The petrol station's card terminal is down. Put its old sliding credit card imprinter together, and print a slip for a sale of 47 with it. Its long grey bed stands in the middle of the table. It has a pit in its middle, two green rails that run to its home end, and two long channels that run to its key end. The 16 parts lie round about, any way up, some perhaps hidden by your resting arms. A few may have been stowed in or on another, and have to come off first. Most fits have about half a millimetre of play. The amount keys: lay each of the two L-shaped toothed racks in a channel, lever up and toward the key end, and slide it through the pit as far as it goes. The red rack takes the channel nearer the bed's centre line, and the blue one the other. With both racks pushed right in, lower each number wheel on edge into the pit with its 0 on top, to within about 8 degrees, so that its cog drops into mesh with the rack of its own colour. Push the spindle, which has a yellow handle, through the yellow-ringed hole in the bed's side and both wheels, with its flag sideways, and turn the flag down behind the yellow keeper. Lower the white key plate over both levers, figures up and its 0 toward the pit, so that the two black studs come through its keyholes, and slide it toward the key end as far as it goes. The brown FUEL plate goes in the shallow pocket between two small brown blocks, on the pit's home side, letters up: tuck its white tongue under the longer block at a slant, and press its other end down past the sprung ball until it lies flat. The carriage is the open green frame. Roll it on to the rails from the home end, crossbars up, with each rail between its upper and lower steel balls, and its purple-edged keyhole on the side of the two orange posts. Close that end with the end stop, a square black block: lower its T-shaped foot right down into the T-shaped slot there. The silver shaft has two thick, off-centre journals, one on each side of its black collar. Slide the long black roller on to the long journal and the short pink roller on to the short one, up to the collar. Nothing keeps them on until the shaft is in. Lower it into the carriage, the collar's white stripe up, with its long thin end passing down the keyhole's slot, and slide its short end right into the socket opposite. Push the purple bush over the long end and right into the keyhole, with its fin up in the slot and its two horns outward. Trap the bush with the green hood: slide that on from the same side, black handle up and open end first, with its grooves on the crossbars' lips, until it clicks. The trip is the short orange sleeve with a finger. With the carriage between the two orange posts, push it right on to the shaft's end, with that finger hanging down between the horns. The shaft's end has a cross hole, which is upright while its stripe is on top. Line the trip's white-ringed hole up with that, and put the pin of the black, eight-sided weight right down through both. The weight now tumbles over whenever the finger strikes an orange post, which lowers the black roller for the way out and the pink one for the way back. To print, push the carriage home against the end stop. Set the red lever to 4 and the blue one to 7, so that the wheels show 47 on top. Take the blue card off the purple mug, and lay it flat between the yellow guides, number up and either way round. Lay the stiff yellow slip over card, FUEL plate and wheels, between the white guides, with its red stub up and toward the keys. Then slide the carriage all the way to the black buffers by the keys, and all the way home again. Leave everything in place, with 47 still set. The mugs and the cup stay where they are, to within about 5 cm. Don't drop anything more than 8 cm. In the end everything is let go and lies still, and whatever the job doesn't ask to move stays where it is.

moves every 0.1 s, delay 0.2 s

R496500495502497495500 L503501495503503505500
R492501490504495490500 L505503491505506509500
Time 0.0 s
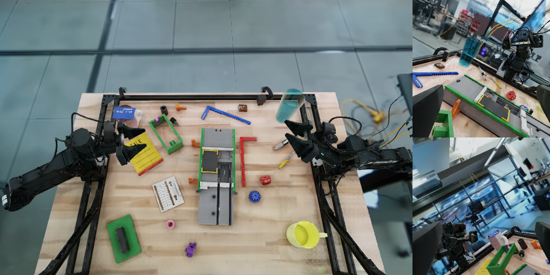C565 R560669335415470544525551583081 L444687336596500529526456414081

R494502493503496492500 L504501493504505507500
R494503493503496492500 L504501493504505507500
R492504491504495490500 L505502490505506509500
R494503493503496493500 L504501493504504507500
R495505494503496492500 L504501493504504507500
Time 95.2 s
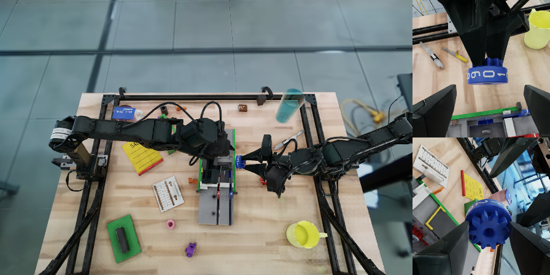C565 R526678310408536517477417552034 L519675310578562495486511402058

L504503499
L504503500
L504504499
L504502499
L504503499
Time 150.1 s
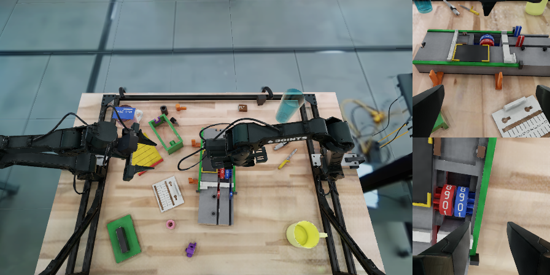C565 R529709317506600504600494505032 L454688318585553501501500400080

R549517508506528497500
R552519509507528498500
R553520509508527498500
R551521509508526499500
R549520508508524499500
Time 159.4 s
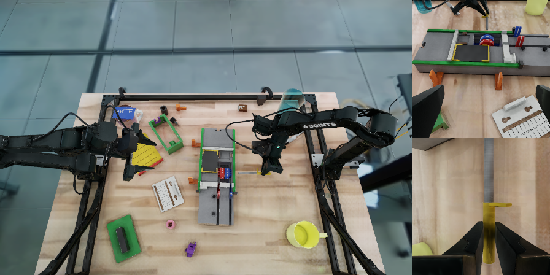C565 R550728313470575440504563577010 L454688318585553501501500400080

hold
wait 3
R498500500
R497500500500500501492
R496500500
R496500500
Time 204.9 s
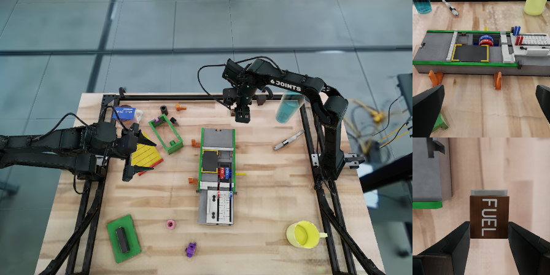C565 R527713368487599497505504600032 L454688318585553501501500400080

R486497429501500492490
R492498439502500494490
R497498453502500496490
R499498472502500497490
R500499489
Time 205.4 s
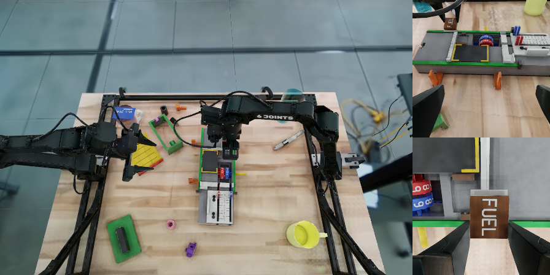C565 R519711335500600499505501600032 L454688318585553501501500400080

hold
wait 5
R500503500
R500506500
R500507500
R500506500
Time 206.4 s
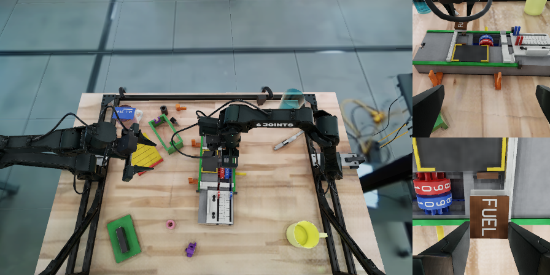C565 R519712332501600500505500600032 L454688318585553501501500400080

R500506500
R500506500
R500505500
R500505500
R500505500
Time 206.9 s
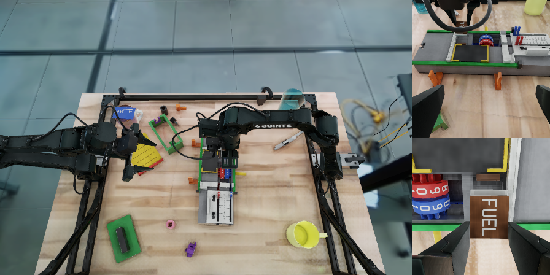C565 R519714332501600500505500600032 L454688318585553501501500400080

R500505500
R500504500
R500504500
R500505500
R501505500
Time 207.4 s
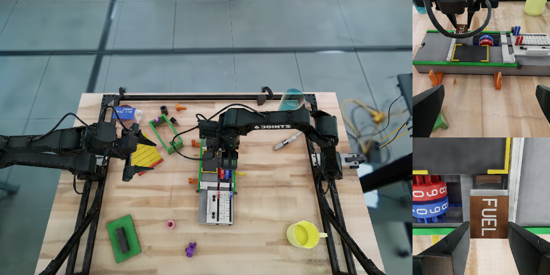C565 R519716332501600500505500600032 L454688318585553501501500400080

R500505500
R500504500
hold
hold
hold
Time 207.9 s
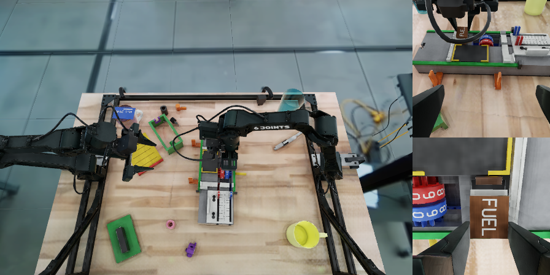C565 R519718332501600500505500600032 L454688318585553501501500400080

hold
R500502501503500499490
R500503501505500498490
R500504501507500498490
R500503500506500498490
R500504500503500499490
R500504500
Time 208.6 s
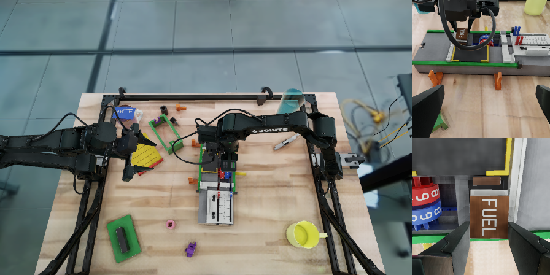C565 R519719333504600508504492600032 L454688318585553501501500400080

R500504500
R499503500
R500502499
R500500499
hold
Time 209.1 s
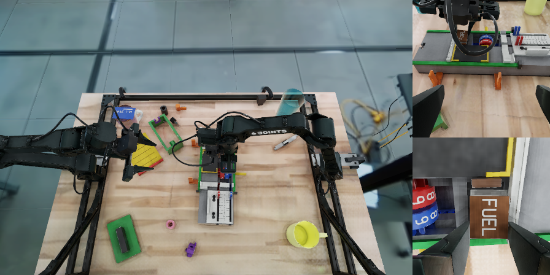C565 R519721333504600509504491600032 L454688318585553501501500400080

hold
R500501499
R500501498
R500501498497500500490
R500501500494500500490
R500501501493500500490
R500501501493500500490
R500501501495500501490
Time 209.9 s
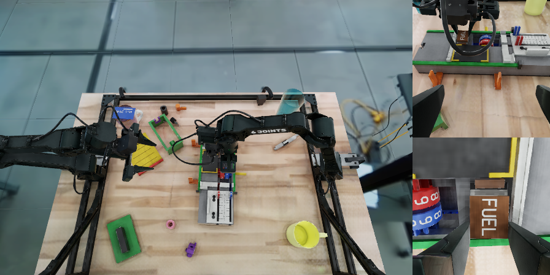C565 R519721332504600502505498600032 L454688318585553501501500400080

hold
hold
hold
hold
hold
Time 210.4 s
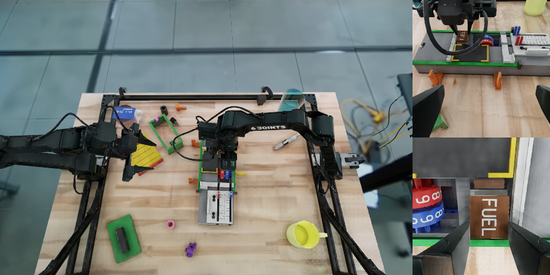C565 R519721333503600498505502600032 L454688318585553501501500400080

hold
hold
hold
R499501500
R497500500
R495500500
R496500501
R498500500
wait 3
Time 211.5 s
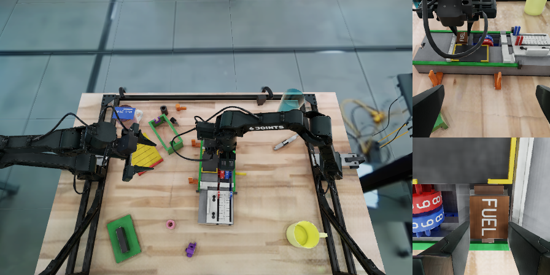C565 R518721333503600498505502600032 L454688318585553501501500400080

hold
R500500500500500501490
R500501499
R500501500500500501514
R500501500500500501505
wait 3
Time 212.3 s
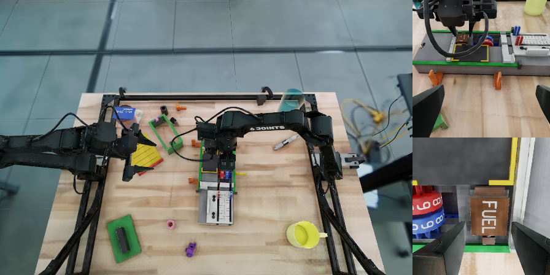C565 R518722333502600498505502600037 L454688318585553501501500400080

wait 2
R501494499
R501487500
R499489500
R499495501
R499499501
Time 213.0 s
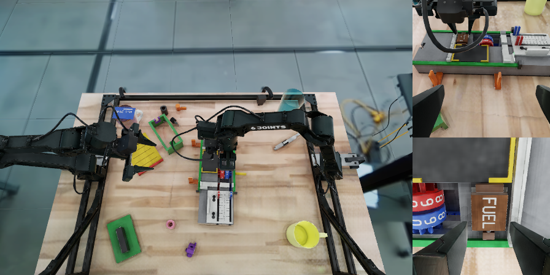C565 R519719332502600498505502600037 L454688318585553501501500400080

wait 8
R500498500
R501494499500500502500
R502488497501500506500
R505483495501500509500
R507479494501500511500
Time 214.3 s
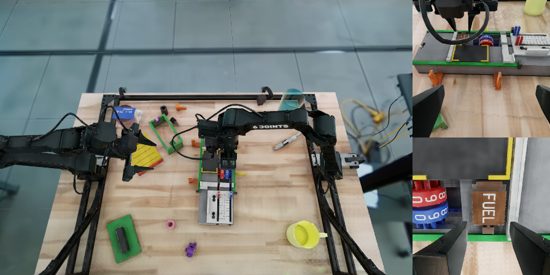C565 R519716332498600498505502600037 L454688318585553501501500400080

R510476493501500513500
R513474491502499515500
R516473490502499517500
R518474489501499518500
R520475489501499519500
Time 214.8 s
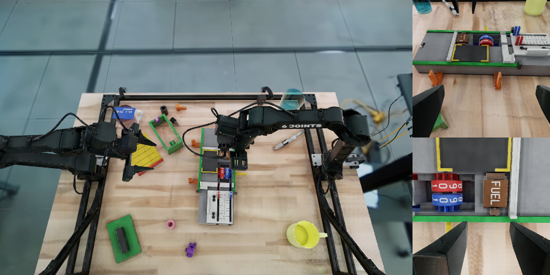C565 R524704328474597501503500600037 L454688318585553501501500400080

R522477489501499519500
R524480489500499519500
R524483490500499520500
R523487490500499519500
R522490491500499518500
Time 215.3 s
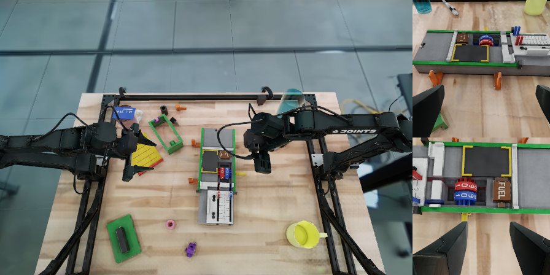C565 R535692323443582502502499600037 L454688318585553501501500400080

R521493491500498517500
R518496492500498516500
R515498494500499515500
R512499495500499513500
R510500495500499510500
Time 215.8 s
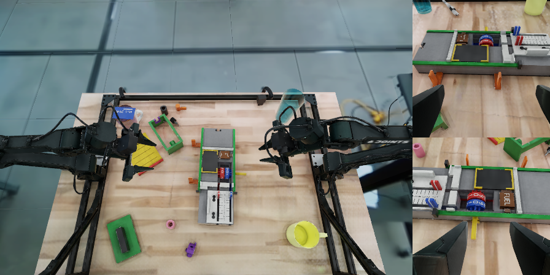C565 R544688319421562500500499600037 L454688318585553501501500400080

R507500497499499507500
R504501498499499504500
hold
hold
hold
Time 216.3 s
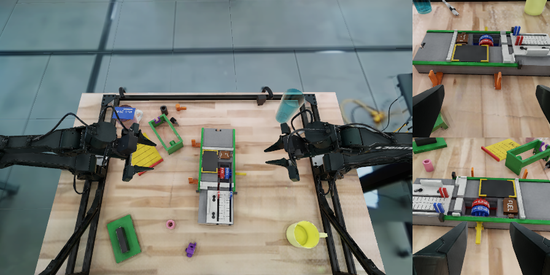C565 R547688318415553499498500600037 L454688318585553501501500400080

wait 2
L501501501499499501500
L502502504495496504500
L504503507491493507500
L506504511486490510500
L508506515482486513500
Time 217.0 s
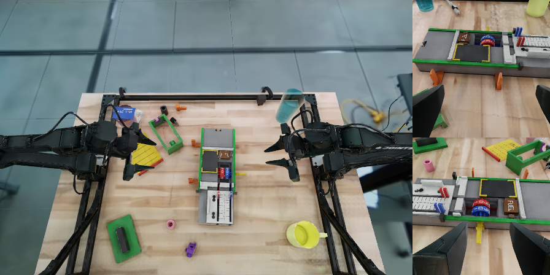C565 R547689318415553499498500600037 L455688319583556502506495400080

L509509519479482515500
L510510522476478516500
L511513526473475517500
L510514529471472518500
L509517531469470519500
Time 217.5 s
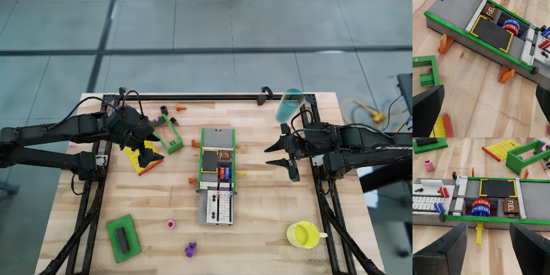C565 R547689318415553499498500600037 L459693330564577501543465417080

L508519534469467519500
L507520536469465519500
L504522537469465519500
L502523535470465518500
L500523534472466517500
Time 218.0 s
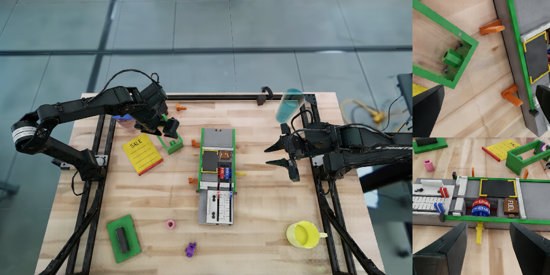C565 R547689318415553499498500600037 L463704347539591485589459480080

L498522532475468516500
L496521530477471515500
L495520525480475513500
L495516520484480510500
L496512514488485508500
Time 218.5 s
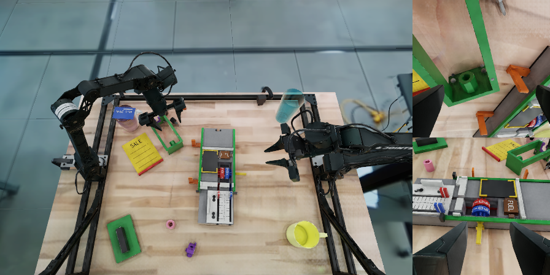C565 R547689318415553499498500600037 L461715362528589464590489542080

L497507509493491505500
L499503503497496502500
hold
hold
hold
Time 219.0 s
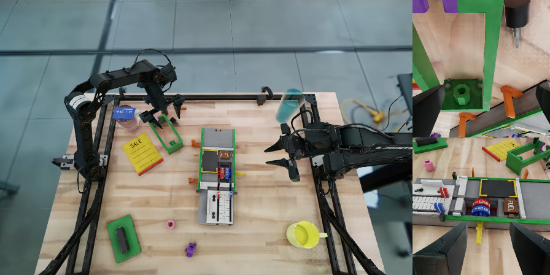C565 R547689318415553499498500600037 L460718366527587458583501556080

hold
L501503499500500500460
L502506498500500499460
L502509497500500500461
L502508496500500500480
L502507497500500500492
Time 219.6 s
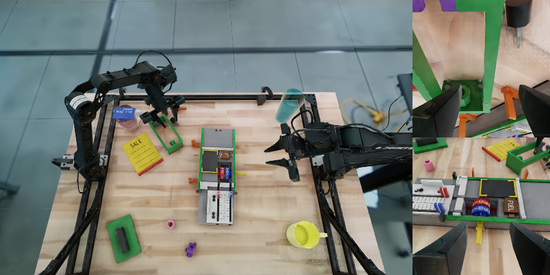C565 R547689318415553499498500600037 L460720365527587458583501555038

L501505498
L501503499
L501504498
L501505498
L501505497
